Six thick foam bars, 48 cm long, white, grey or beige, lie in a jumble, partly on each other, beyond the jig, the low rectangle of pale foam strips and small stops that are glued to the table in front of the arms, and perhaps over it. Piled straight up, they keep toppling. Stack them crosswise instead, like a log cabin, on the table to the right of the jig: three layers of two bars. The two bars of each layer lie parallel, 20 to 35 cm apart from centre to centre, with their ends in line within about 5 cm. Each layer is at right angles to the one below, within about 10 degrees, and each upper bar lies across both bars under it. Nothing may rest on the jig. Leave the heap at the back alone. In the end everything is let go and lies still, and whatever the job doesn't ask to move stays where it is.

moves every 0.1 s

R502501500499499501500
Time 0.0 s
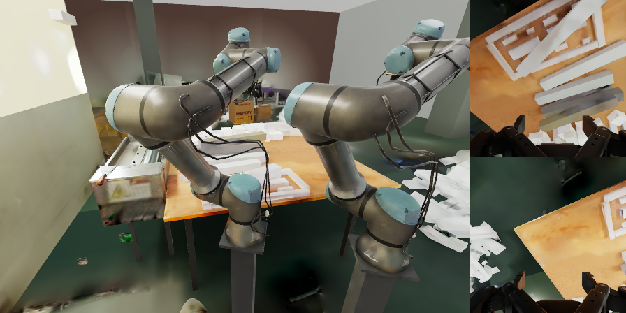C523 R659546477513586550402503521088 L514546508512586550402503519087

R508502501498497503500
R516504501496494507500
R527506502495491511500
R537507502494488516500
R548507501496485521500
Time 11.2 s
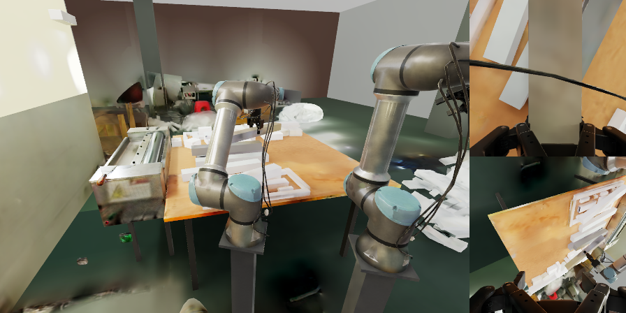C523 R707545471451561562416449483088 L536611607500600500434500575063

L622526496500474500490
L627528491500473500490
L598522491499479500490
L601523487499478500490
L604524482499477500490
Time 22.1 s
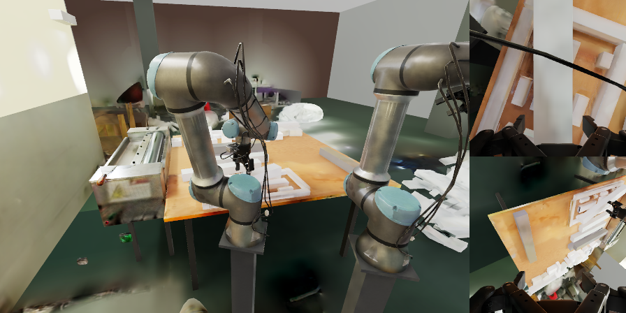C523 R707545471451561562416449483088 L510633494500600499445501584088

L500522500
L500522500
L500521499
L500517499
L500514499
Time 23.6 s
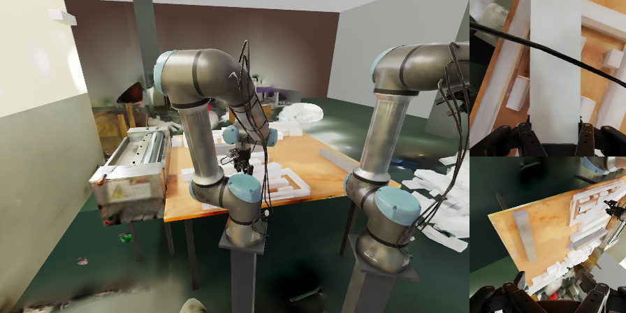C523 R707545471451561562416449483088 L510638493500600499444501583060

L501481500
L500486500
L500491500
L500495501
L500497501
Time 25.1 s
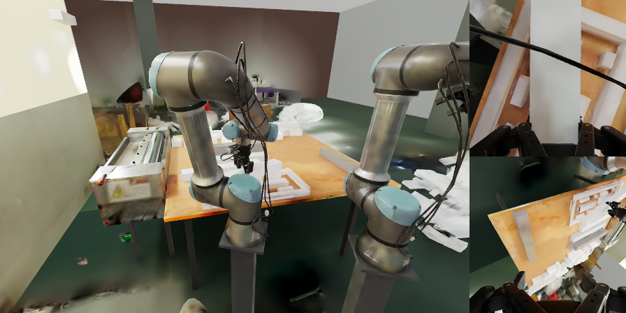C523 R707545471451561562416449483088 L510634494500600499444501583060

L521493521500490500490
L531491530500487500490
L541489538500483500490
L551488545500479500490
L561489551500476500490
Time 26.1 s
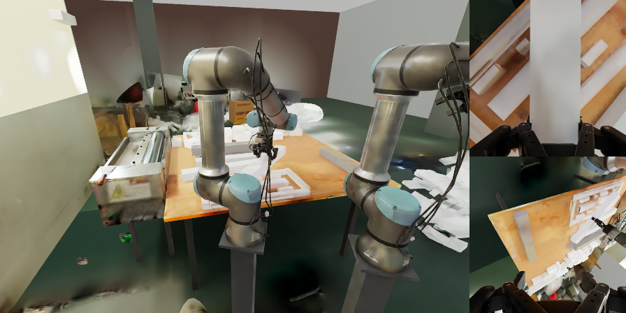C523 R707545471451561562416449483088 L543628521500600500413500550060

L607507553500466500490
L610511548500466500490
L612516542500466500490
L611519536500466500490
L609523530500467500490
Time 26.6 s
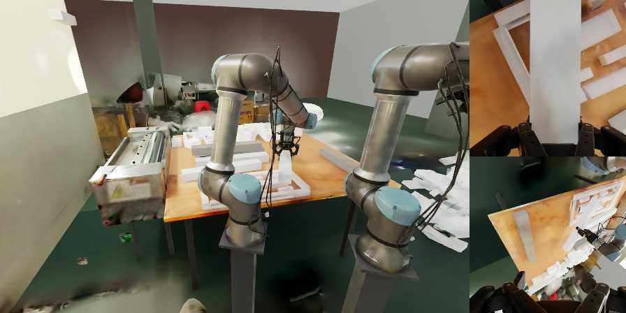C523 R707545471451561562416449483088 L575631536500600500401500517060

L605525524500469501490
L599526518500471501490
L590527513500474501490
L580526509500477500490
L568523506500481500490
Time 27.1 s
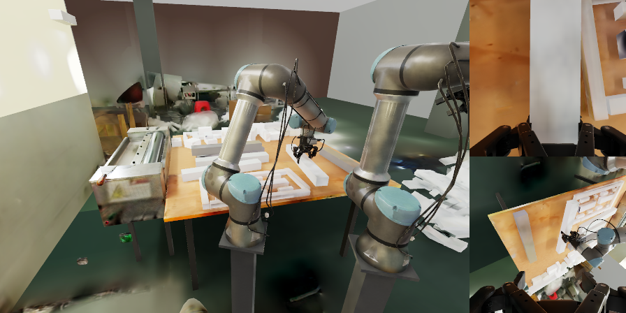C523 R707545471451561562416449483088 L603639542500600500401500488060

L555520503500485500490
L540515501500489500490
L526510500499493500490
L515507499499496500490
L508504499
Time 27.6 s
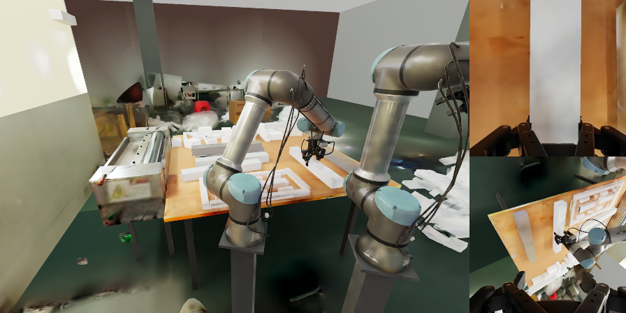C523 R707545471451561562416449483088 L614642544500600500403500477060

L504503499
L502502499
L501502499
L501502499
hold
hold
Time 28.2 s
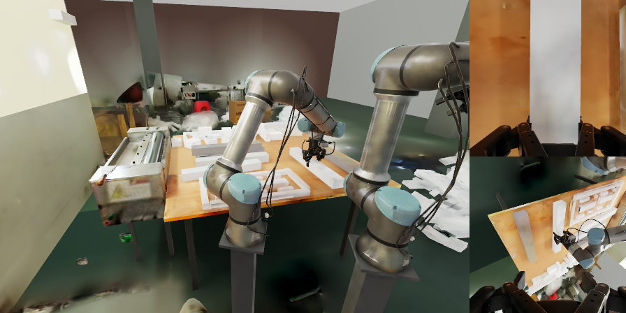C523 R707545471451561562416449483088 L615643543500600499403500476060

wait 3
L500505500
L500510500501499500490
L500513500
L499514500
L499513501
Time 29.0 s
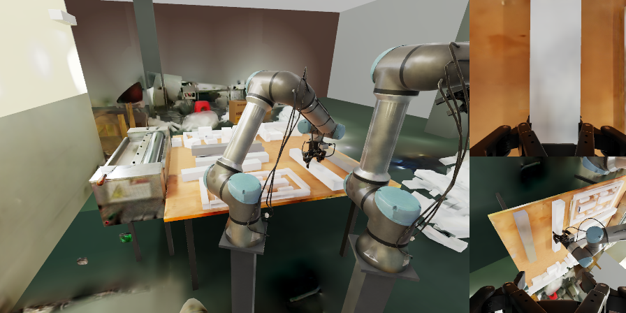C523 R707545471451561562416449483088 L615646543500600500403500475060

L499509501500500501528
L499506500500500501528
L499502500500500501528
L500499500500500500528
L500492500500500500527
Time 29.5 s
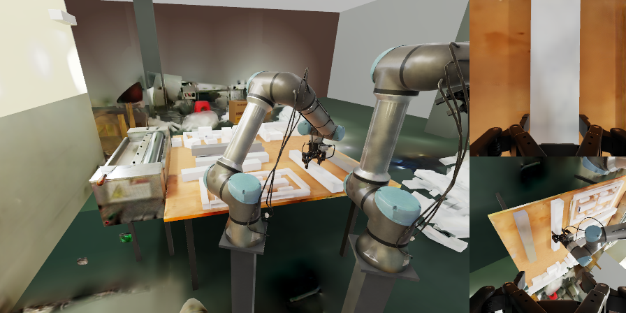C523 R707545471451561562416449483088 L615647543499600500403499475082

L500486500500500500512
L500480501
L500475501
L500474501
L500473501
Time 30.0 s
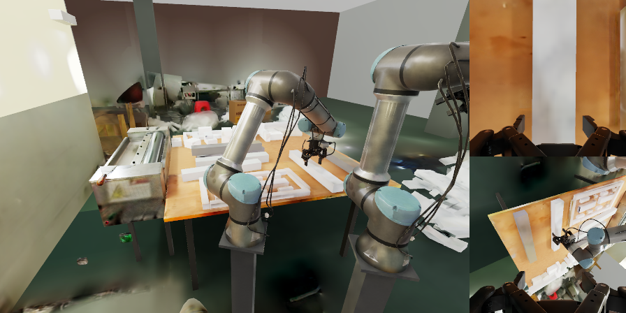C523 R707545471451561562416449483088 L615642543499600500403499475088

L500479501
L500485501
L500490500
L500494500
L500496500
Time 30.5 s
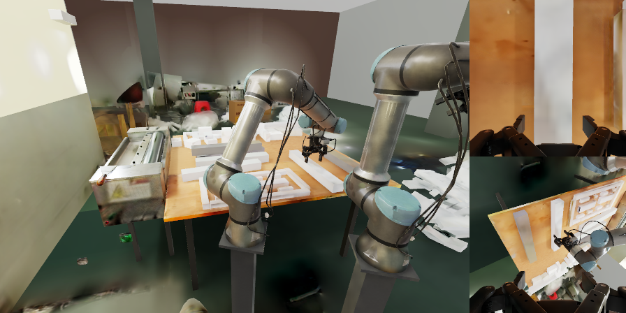C523 R707545471451561562416449483088 L615638543499600500403499475088

hold
hold
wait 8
L493500507500497500500
L475496526500489500500
L447489553500476500500
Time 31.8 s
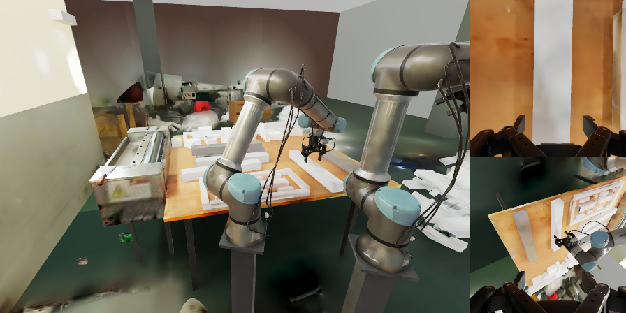C523 R707545471451561562416449483088 L613638545500600500404500473088

L411481582500461500500
L420483572500465500500
L389477588500455500500
L413482565500465500500
L378476579500454500500
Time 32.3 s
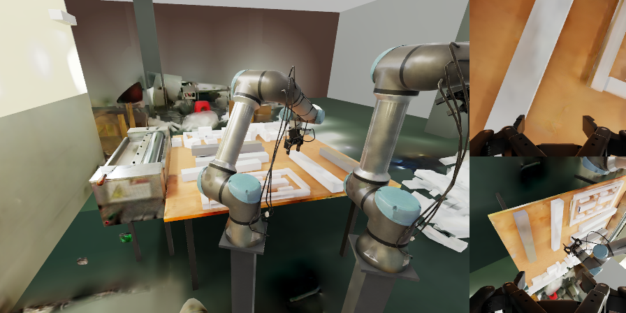C523 R707545471451561562416449483088 L587632568500600500421500438088

L403481559500464500500
L364476569500453500500
L392481552500463500500
L355475557500452500500
L387480541500463500500
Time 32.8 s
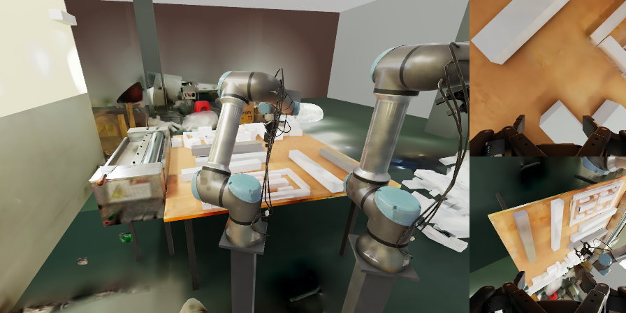C523 R707545471451561562416449483088 L551626586500600500455500411088

L354476542500454500500
L387481529500465500500
L362477527501458500500
L395483518501468500500
L380480514500464500500
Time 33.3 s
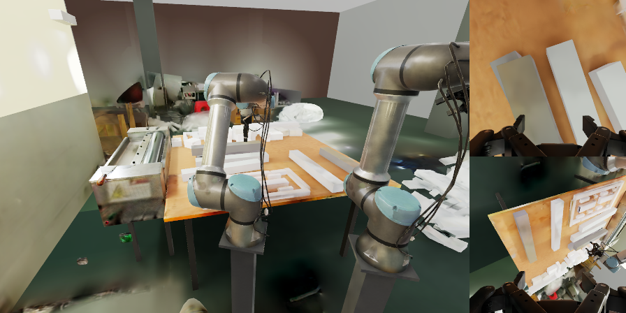C523 R707545471451561562416449483088 L514620595500600500494500400088

L382481508500465500500
L397483504500469500500
L425487502500478500500
L453492500500486500500
L475495500500492500500
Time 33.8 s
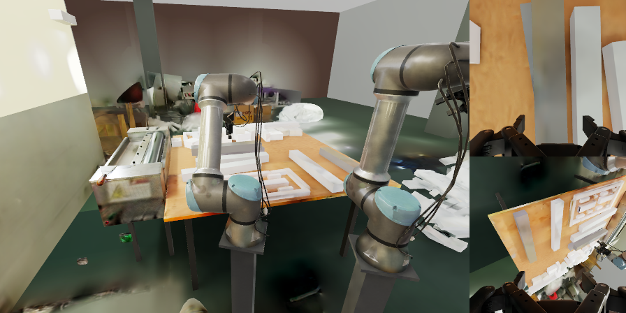C523 R707545471451561562416449483088 L487616596500600500521500402088

L488497500500496500500
L494498500
L497499500
hold
hold
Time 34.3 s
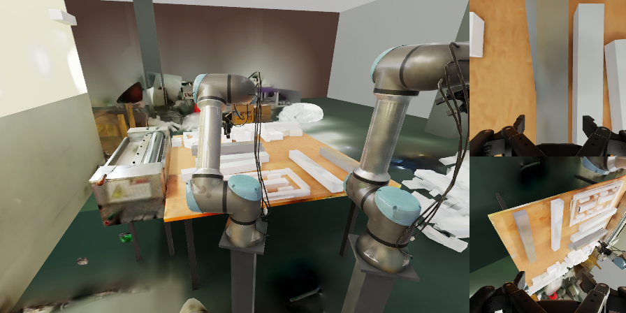C523 R707545471451561562416449483088 L485616596500600500524500403088

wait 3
L501506500
L501512500
L501518500
L501522500
L501524500
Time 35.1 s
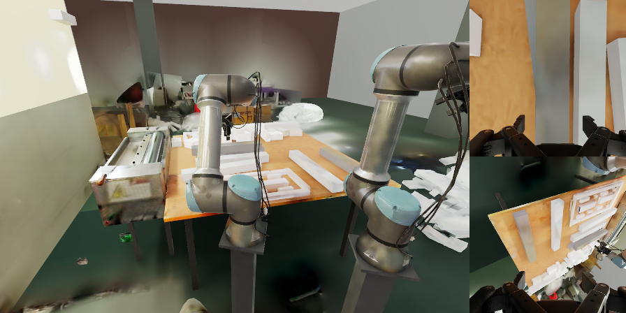C523 R707545471451561562416449483088 L485619596500600500524500403088

L501525500
L501521500
L502521500
L502522500
L502523500
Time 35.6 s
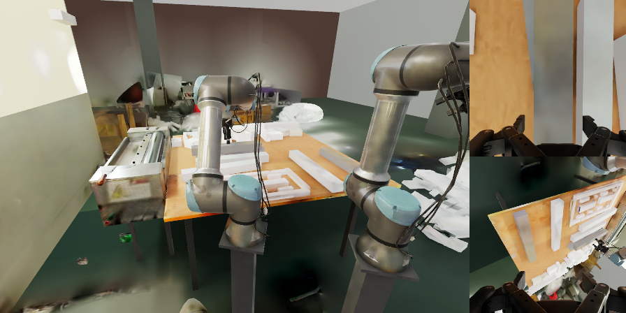C523 R707545471451561562416449483088 L485625596500600500524500403088

L501524500
L501524500
L501522500
L501521500
L501516500
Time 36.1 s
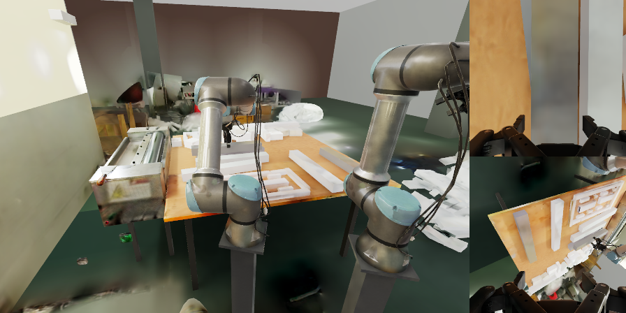C523 R707545471451561562416449483088 L485632596500600500524500403088

L501514500
L501512500
L501509500500501500460
L501506499500501500460
L501504499500501500460
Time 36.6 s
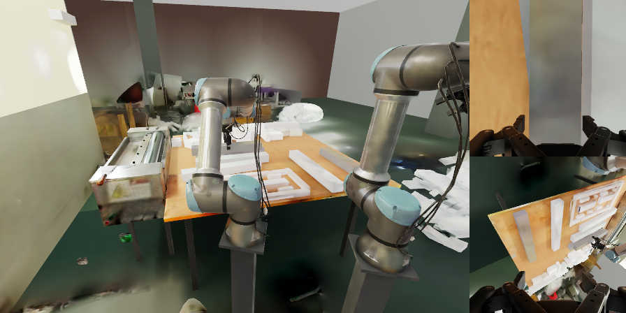C523 R707545471451561562416449483088 L485635596500600500524500403083

L501502499
L501495500500500500460
L501488500500500500460
L501483500500500500460
L501477500500500500460
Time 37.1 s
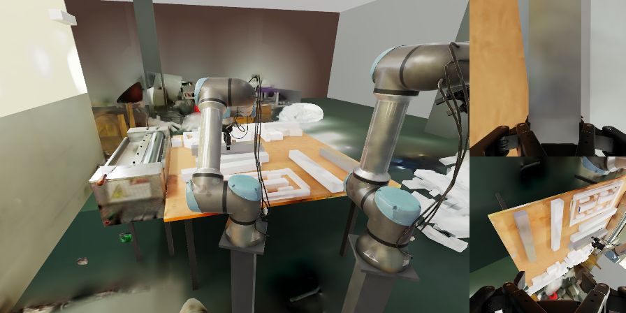C523 R707545471451561562416449483088 L485634596500600499523499403063

L501473501
L501479500
L500484500
L500490500
L500493501
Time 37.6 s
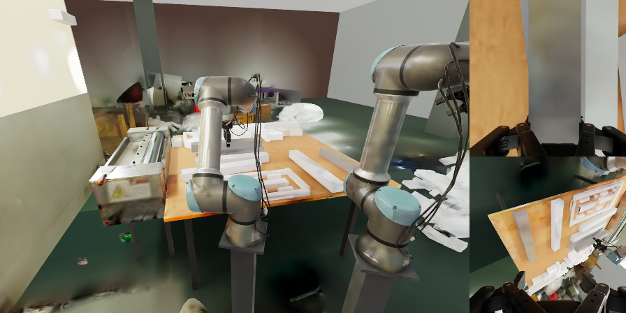C523 R707545471451561562416449483088 L485629596500600499523499403063

L500495501
L500496501
L500497500
L500498500
hold
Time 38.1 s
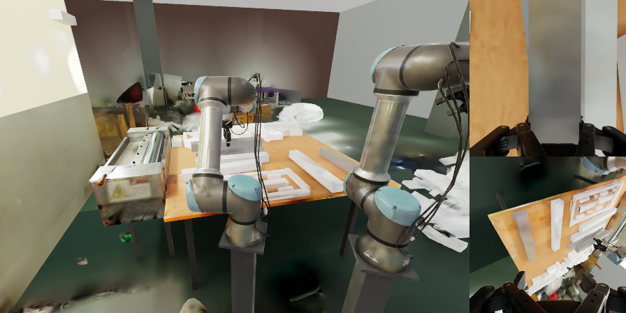C523 R707545471451561562416449483088 L485628596500600500523500403063

hold
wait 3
L509501501
L533501502
L571501503
L617501500
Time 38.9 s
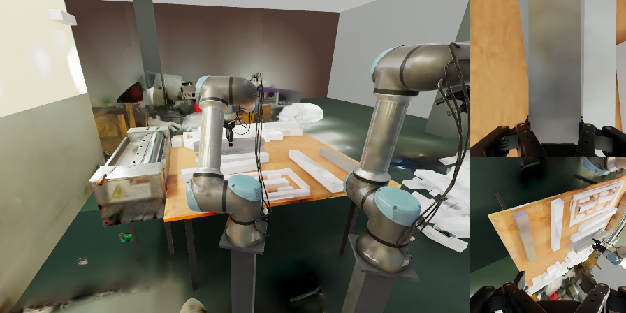C523 R707545471451561562416449483088 L492628596500600500523500403063

L604501499
L638501491
L606501491
L642501479
L611501482
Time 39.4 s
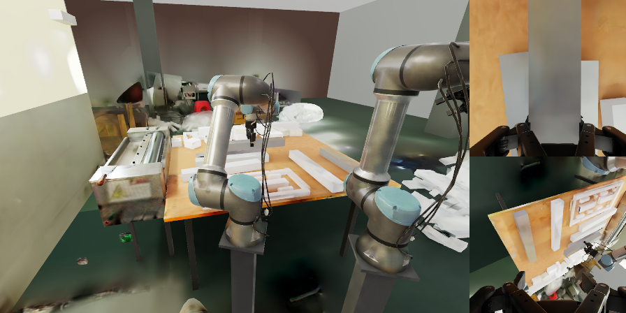C523 R707545471451561562416449483088 L529629595500600500523500403063

L650501465
L617501470
L654501448
L619501456
L652501432
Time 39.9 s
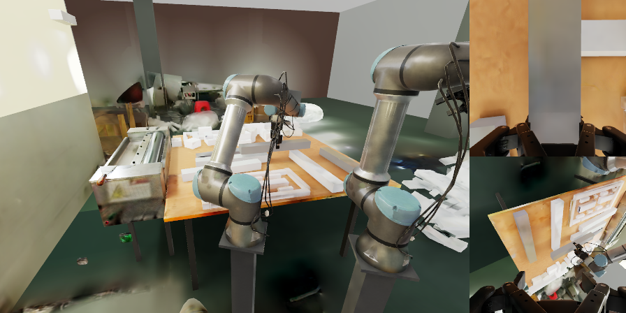C523 R707545471451561562416449483088 L569629585500600500523500403063

L616501445
L643501419
L609501435
L629501410
L597501429
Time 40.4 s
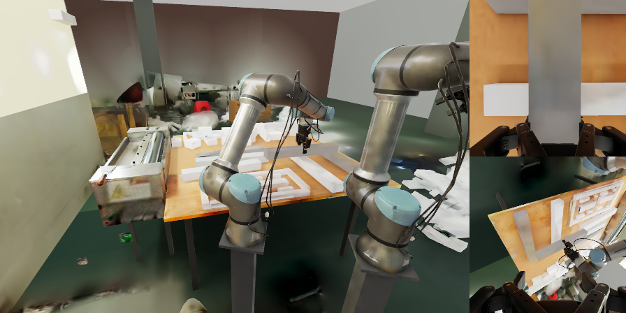C523 R707545471451561562416449483088 L607629565500600500523500403063

L612501407
L583501427
L592501410
L591501402
L571501421
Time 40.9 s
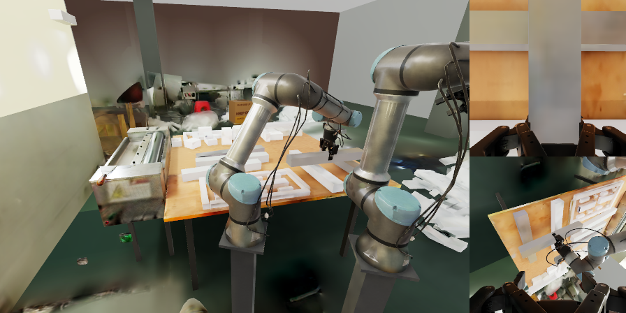C523 R707545471451561562416449483088 L636630540500600500523500403063

L564501423
L547500440
L532500458
L520500473
L511500486
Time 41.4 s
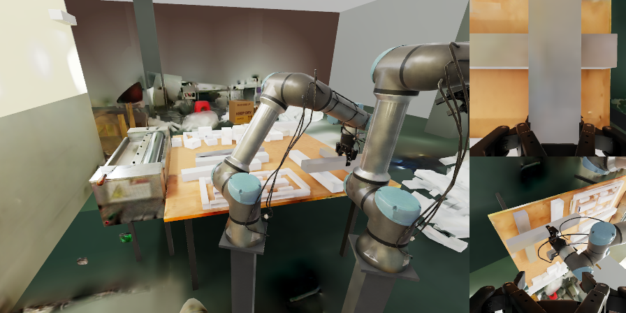C523 R707545471451561562416449483088 L650630523500600500523500403063

L505500493
L502500497
hold
L499500502
L498500503
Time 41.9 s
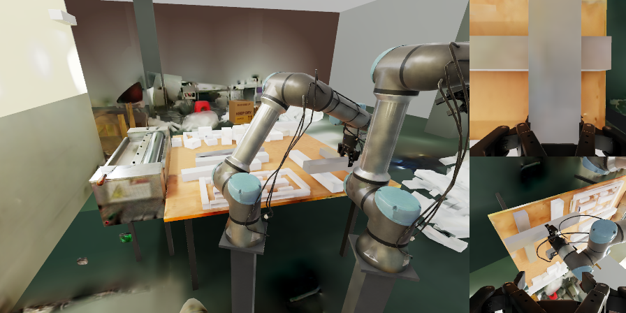C523 R707545471451561562416449483088 L651630521500600500523500403063

L498500503
L498500503
L499500503
hold
hold
hold
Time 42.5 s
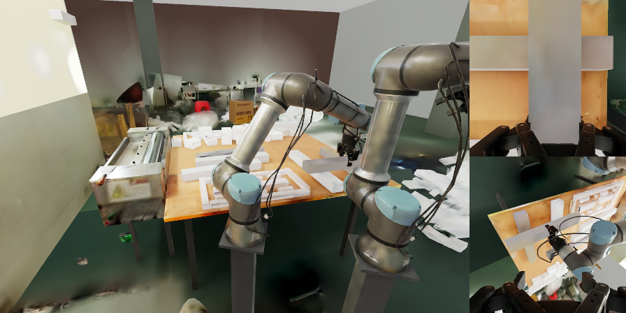C523 R707545471451561562416449483088 L651630522500600500523500403063

hold
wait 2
L500507498
L499513498500499501490
L499516498
L499516498
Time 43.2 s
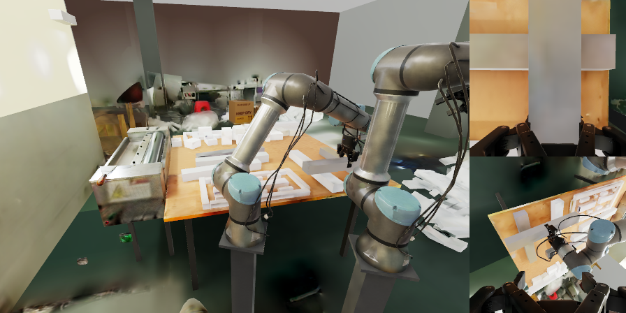C523 R707545471451561562416449483088 L651632522499600500524500403063

L500514498
L500510499500500500525
L500507499500500500525
L500502499500500500525
L500499499500500500525
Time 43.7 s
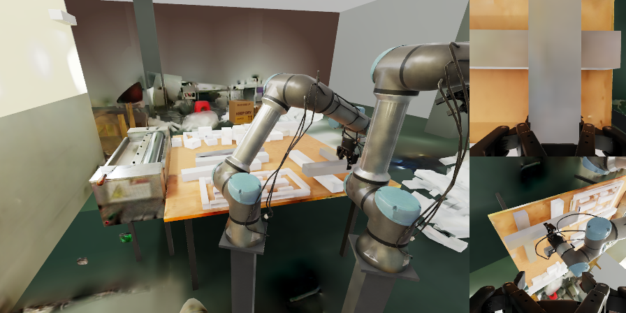C523 R707545471451561562416449483088 L651635522499600500524500403071

L500492499500500500525
L500486499500500500509
L500480499
L501475500
L501477500
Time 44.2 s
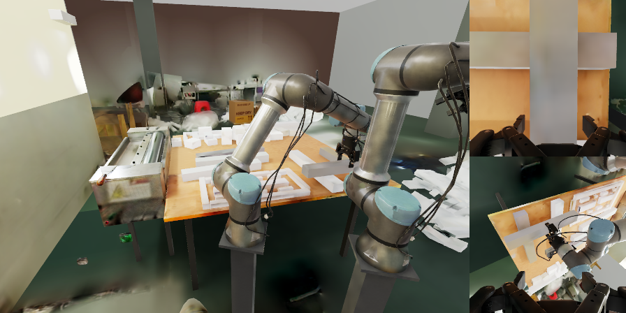C523 R707545471451561562416449483088 L651631522498600500524500403088

L501476500
L501475500
L500474500
L500473500
L500476500
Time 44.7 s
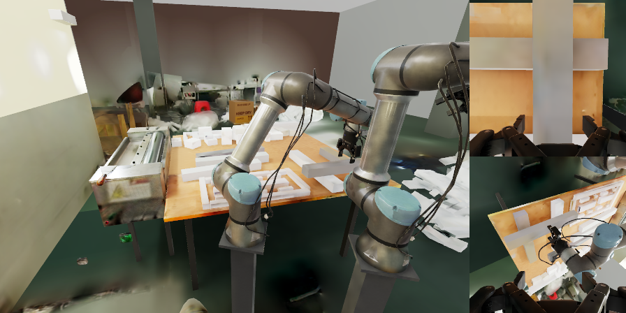C523 R707545471451561562416449483088 L651625522498600500524500403088

L500482500
L500487500
L500492500
L500494500
L500496500
